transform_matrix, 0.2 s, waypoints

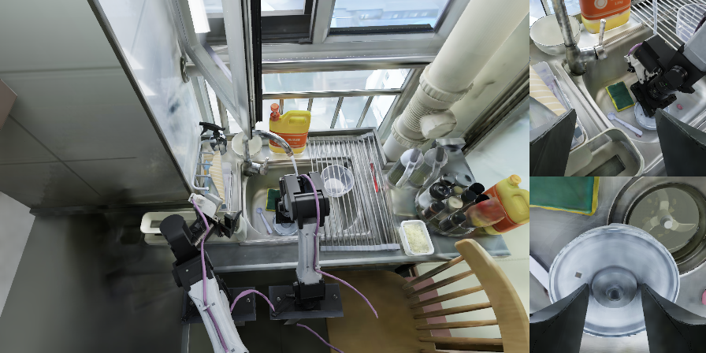R 319 -105 -144, 30 1 -95, -1 -100 -1, 47. L 232 91 209, 81 -57 -14, -58 -82 1, 69. Camera -114 -4 982, 50 -2 -87, -4 -100 0
right matrix: 0.952 -0.007 0.305 0.319 -0.010 -1.000 0.011 -0.105 0.305 -0.013 -0.952 -0.144; gripper: 0.047
left matrix: 0.124 -0.577 0.807 0.232 -0.071 -0.817 -0.573 0.091 0.990 0.013 -0.143 0.209; gripper: 0.069

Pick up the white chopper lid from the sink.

right matrix: 0.952 -0.009 0.305 0.319 -0.012 -1.000 0.010 -0.105 0.305 -0.014 -0.952 -0.144; gripper: 0.044
left matrix: 0.125 -0.579 0.806 0.232 -0.071 -0.816 -0.574 0.091 0.990 0.014 -0.143 0.209; gripper: 0.071
